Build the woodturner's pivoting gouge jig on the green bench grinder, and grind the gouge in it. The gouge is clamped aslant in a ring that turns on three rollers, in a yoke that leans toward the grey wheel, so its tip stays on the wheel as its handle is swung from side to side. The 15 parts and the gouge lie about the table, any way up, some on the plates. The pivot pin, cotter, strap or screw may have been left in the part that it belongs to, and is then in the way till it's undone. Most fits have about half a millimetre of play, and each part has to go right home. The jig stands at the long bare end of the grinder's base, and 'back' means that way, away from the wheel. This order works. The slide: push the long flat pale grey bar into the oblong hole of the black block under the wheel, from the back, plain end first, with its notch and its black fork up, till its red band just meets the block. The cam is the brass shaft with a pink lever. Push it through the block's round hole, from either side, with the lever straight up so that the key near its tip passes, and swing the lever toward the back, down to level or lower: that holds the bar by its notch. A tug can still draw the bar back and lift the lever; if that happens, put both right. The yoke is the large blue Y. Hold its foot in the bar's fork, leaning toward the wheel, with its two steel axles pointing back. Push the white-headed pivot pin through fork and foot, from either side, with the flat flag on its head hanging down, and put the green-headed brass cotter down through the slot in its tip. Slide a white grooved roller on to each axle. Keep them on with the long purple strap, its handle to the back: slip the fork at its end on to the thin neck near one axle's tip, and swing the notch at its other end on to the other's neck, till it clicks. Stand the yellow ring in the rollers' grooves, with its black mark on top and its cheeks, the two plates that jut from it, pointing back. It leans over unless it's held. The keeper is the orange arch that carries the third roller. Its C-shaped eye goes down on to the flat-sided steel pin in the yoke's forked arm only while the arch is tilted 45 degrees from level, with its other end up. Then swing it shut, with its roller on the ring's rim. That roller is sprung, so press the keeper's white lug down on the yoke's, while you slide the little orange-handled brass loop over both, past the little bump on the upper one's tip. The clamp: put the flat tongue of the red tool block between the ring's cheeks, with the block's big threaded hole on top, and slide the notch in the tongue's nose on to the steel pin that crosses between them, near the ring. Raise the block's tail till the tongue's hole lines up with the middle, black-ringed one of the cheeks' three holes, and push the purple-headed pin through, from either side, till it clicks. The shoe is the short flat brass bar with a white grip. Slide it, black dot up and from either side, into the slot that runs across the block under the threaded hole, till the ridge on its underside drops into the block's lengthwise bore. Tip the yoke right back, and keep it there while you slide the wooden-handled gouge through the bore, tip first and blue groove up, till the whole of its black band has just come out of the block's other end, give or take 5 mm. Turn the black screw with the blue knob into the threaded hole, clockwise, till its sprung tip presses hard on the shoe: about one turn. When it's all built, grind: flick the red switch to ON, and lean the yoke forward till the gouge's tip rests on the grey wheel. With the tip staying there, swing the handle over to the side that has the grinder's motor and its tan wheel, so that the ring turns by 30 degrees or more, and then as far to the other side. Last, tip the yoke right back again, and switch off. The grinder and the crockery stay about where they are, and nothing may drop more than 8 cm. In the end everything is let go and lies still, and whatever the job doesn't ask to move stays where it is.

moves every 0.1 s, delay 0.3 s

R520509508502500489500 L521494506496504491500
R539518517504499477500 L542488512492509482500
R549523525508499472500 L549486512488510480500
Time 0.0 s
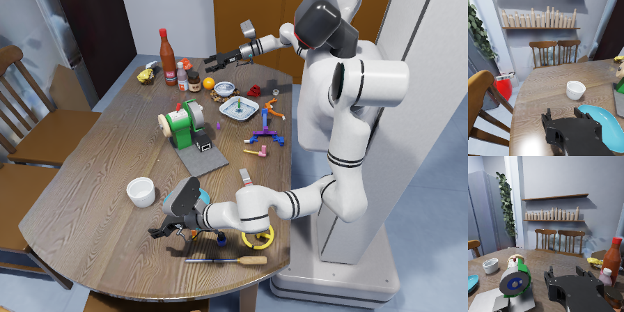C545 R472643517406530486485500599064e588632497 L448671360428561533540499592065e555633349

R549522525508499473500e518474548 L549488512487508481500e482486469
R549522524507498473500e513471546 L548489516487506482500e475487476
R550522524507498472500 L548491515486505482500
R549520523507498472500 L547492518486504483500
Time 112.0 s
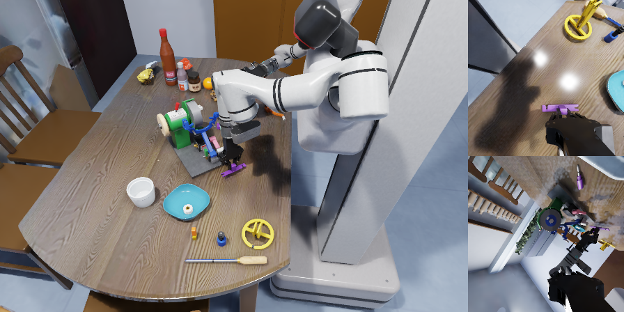C545 R505644486441489420563557446011e580620522 L496695430504599491415499447018e503596389

L500503499
L500505499
L500507500
L500507500
L501505500
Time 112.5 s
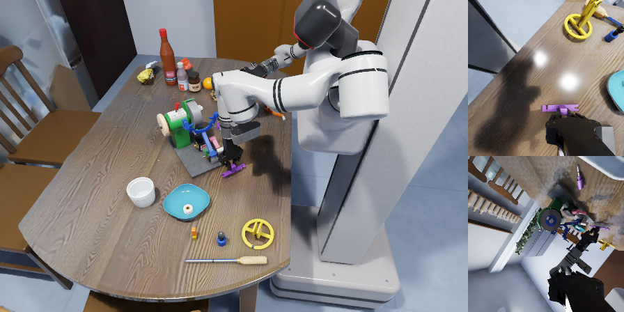C545 R505644486441489420563557446011e580620522 L496696429504599490415499447018e503597389

L501504500
L500502500
hold
hold
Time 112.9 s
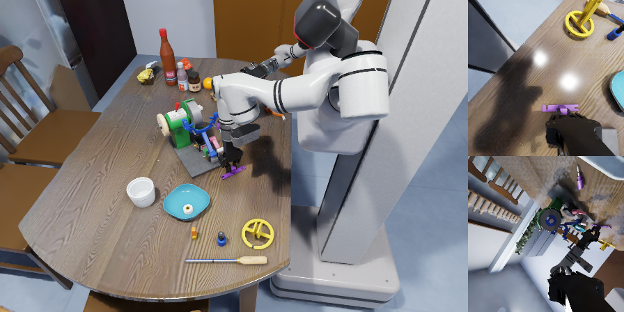C545 R505644486441489420563557446011e580620522 L496698429504599491415499447018e503598389

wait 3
L500500500500500500514
L500500500500500500508
L500500500500500500506
hold
hold
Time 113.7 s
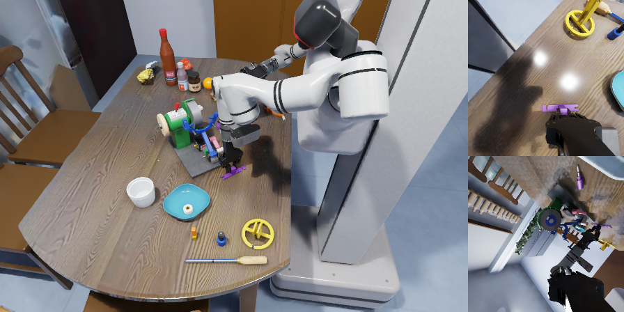C545 R505644486441489420563557446011e580620522 L496698429504599491415499447025e504598389

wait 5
R512512517501507488534 L498490500
R524525534501513476534 L496481499501500501500
R532533545502518472524 L488477493502499502500
R532531544501518473506 L482479485502498503500
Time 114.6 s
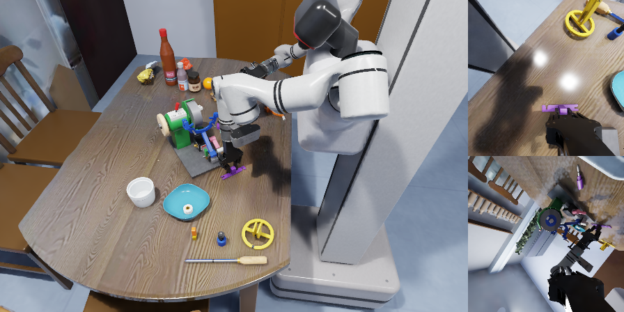C545 R507646490436495423566549443030e588617522 L496696429504599491415499448025e502596387

R532531544500520474500 L474484474503499504519
R532531545500521475500 L470487469504501505519
R533531544499522477500 L464492462504503505513
R532531544499523478500 L463494460504505504500
